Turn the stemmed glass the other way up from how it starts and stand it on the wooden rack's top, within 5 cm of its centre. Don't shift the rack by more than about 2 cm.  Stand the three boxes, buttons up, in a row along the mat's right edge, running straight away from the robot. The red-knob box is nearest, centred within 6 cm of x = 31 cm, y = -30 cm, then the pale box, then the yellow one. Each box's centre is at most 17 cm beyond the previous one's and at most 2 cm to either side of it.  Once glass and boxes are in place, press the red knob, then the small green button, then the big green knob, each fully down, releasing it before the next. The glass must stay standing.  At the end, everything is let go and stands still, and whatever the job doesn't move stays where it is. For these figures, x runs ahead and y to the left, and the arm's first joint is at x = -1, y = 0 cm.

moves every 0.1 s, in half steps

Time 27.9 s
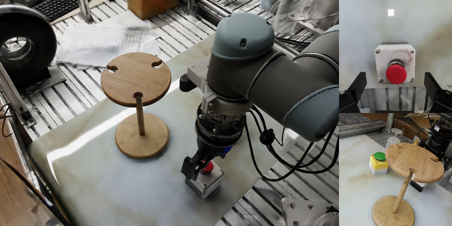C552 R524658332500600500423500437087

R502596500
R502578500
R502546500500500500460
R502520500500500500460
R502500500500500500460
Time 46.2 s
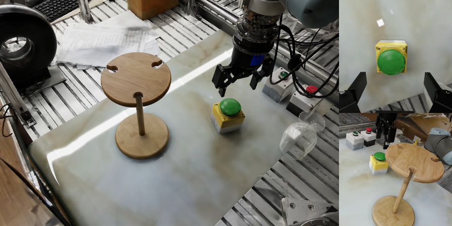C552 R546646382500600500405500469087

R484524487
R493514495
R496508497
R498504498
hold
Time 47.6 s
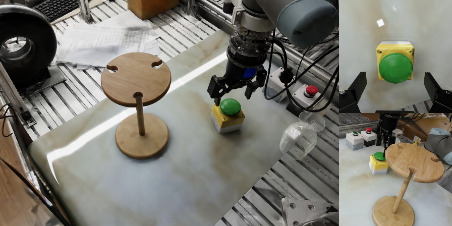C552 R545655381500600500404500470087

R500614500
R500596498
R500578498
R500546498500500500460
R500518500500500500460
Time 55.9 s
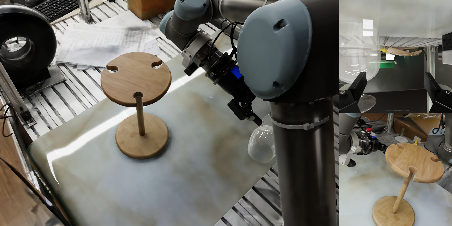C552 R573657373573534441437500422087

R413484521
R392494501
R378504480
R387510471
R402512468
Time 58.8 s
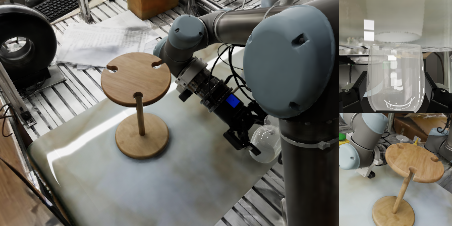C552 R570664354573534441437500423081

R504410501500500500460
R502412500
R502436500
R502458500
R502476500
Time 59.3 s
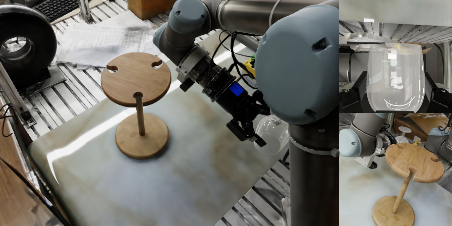C552 R570653354573534440437500423081

R502486500
R502492500
hold
hold
R500504502
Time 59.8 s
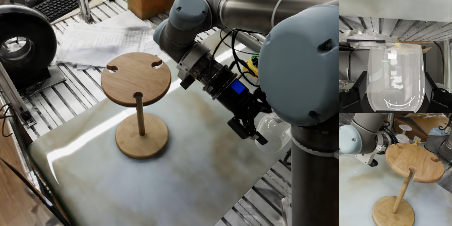C552 R570651354573534441437500423081

R500504502
R500504500
R500504500
R500504500
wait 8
R492488501506510491490
R486478501513518482490
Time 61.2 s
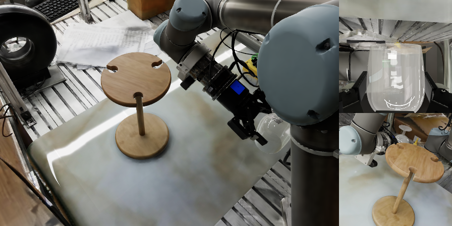C552 R570652354573534440436501423081

R469456504527536462490
R454436506539552444490
R440416507546566423490
R430402508551576408490
R421392508552580394490
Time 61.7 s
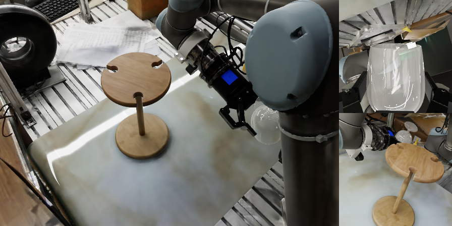C552 R563642354563526427424536447081

R417386509549582385490
R415382511542578378490
R413380511537576373490
R412378513530572367490
R410378512523570364490
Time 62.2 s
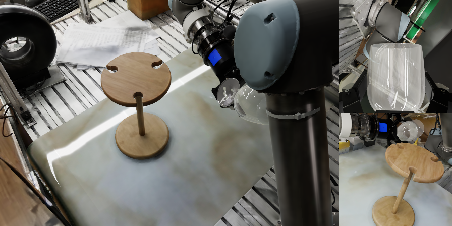C552 R551624355540510409451587489081

R410376514515566362490
R408376514507564359490
R408374516497558357490
R406372515487556357490
R403370517477550358490
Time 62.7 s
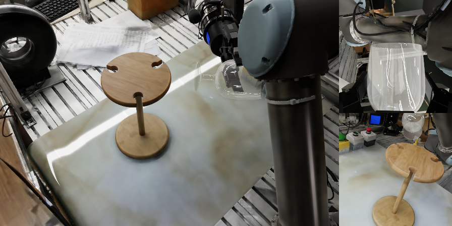C552 R537605357509495401521598497081

R403370517469548358490
R399372518457542358490
R397376520448538361490
R391390519439532365490
R382406521432528372490
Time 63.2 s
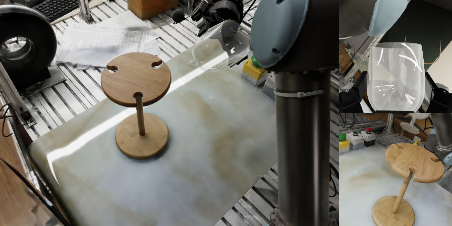C552 R522587360476477405577555468081

R364434524434522391490
R345456527437518407490
R322476531453512435490
R301490531467508455490
R322518529480504474490
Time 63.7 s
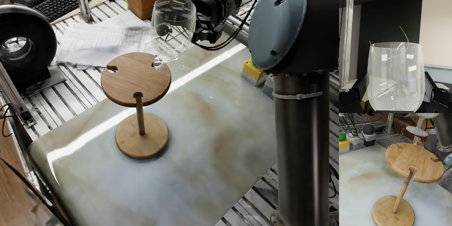C552 R498580364456467417587505451081

R345538523490502486490
R394552515495500493490
R433558508
R463544503
R482530501
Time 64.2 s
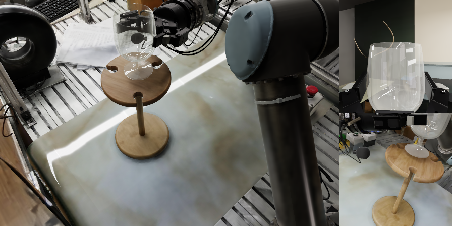C552 R483587367454466418587500451081

R490518498
R494510499
R496506499
hold
hold
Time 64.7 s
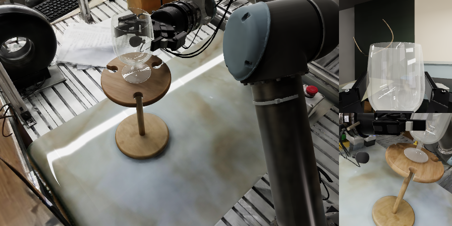C552 R482589367454466418587500451081

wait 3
R502500500
R502502500
R502504500
R502506500
R502506500
R502508500
R502508500
R502508500
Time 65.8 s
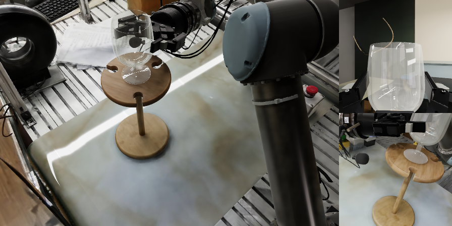C552 R481590366454466418587500451081

R502508500
R500508500
R500508500
R500508500
R502508500
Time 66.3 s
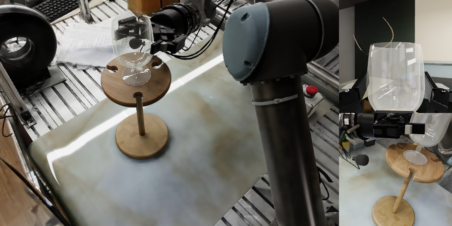C552 R481590366454466418587500451081

R502508500
R500500500
hold
R500498500
R498496500
R498494500
R498494500
R498494500
R500496498
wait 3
R500498500500500500514
R500498500500500500506
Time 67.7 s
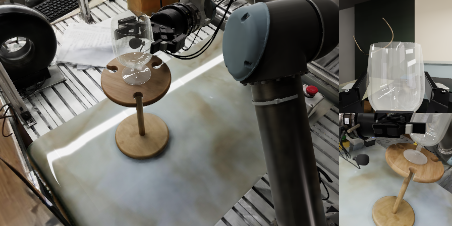C552 R481590366454466418587500451081

R509498516500500500506
R517500531500500500506
R545504567504500499500
R569510600505500497500
R615532608523500486460
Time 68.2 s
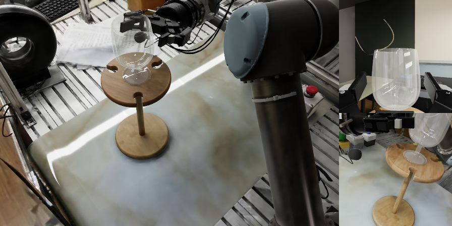C552 R486589372454467418587500451087

R653550607541500477460
R686574584561500466460
R708590566575500457490
R719596548586500451460
R725602539591502447460
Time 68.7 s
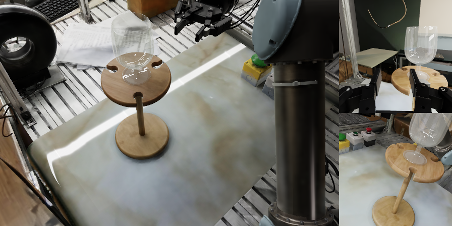C552 R513599384452502412588500452046

R729606535595502446460
R732608534597502444460
R732608534597502444467
R734606534597502444482
R734606534597504444493
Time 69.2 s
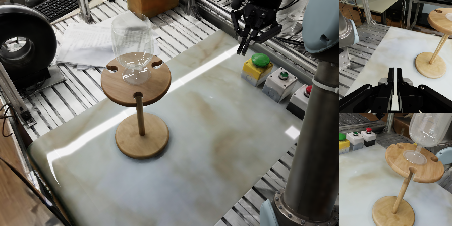C552 R547615388460556428588500452003

R736604533597504444493
R736602533597502444500
R736600533595502444500
R734604532595502446500
R730606531593502446500
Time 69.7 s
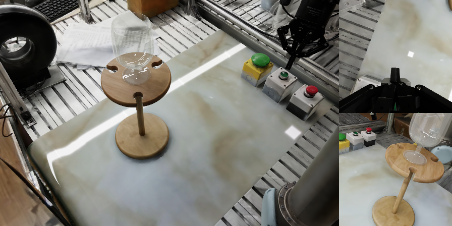C552 R582631392481593467587501452000

R697614525580502453500
R663618521566502461500
R611608514543502473500
R570594509527500485500
R538566505514500490500
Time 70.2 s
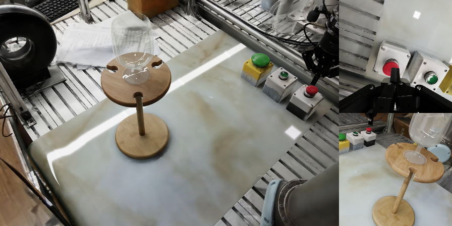C552 R604647395499600498587500451000

R520542504507500495500
R510524502
R506512503
R506506503
R504504503
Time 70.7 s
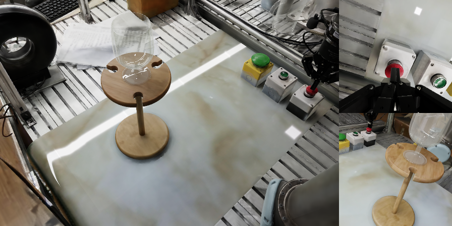C552 R606651395500600500587500451000

R504502503
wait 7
R500500500
R500502500
R500504500
R500506500
R500508500
R500510500
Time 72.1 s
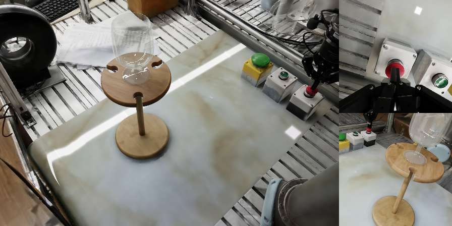C552 R606652395500600500587500451000

R500510500
R500510500
R500508500
R500508500
R500508500
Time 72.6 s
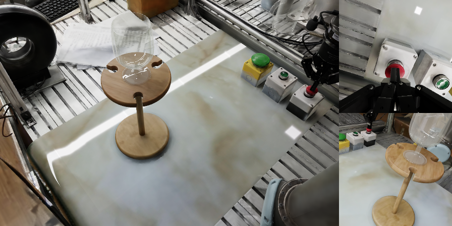C552 R606653395500600500587500451000

R500508500
R500508500
R500508500
R500508500
R500508500
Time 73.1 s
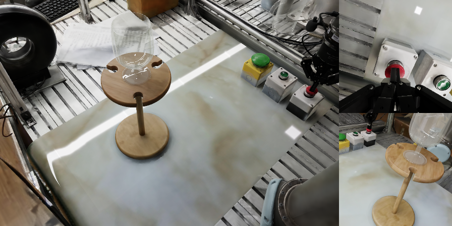C552 R606654396500600500587500451000

R500508500
R500508498
R500508498
R500508498
R500508498
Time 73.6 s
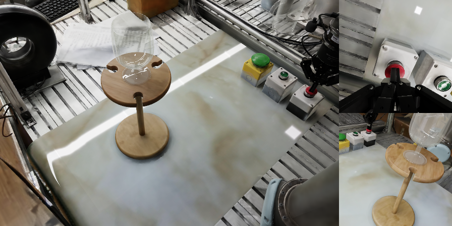C552 R607655396500600500587500451000

R500500500
hold
R500498500
R500496498
hold
R495482503
R493468507
R465468538
R439474566
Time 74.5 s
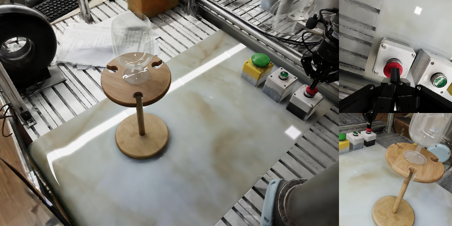C552 R605652397500600500587500451000

R416490593
R401506608
R414522592
R434534571
R458530543
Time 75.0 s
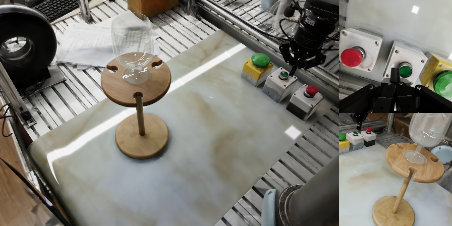C552 R594653410500600500587499451000

R475522524
R487512514
R493506507
R495502505
R497500504
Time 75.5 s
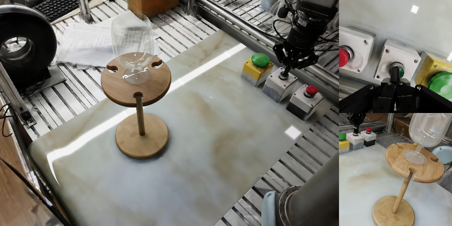C552 R591655412500600500587500451000

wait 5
R500502498
R500504498
R500506498
R500508498
R500510498
R500510498
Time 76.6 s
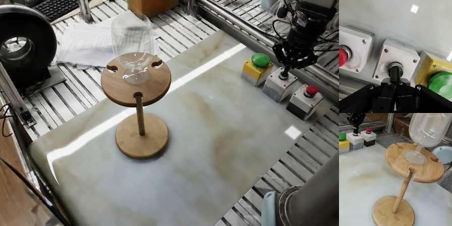C552 R591656413500600500587500451000

R500510498
R500510498
R500510498
R500510498
R500510498
